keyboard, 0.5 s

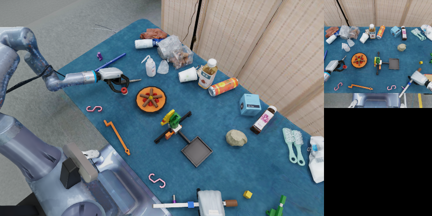R 145 811 2, -27 96 -1, -3 0 100, 33, tips -8 94 118, -22 123 143, -24 79 88, -41 80 80, -57 82 66. L -196 794 520, 50 73 -46, 72 -6 69, 28, tips 0 97 121, 19 121 149, 19 78 80, 37 82 73, 54 83 64. Camera 850, 0 89 46, 100 0 0

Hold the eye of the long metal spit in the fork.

R> x3 L> d1 r3 s15 i15 e14 l3 x28
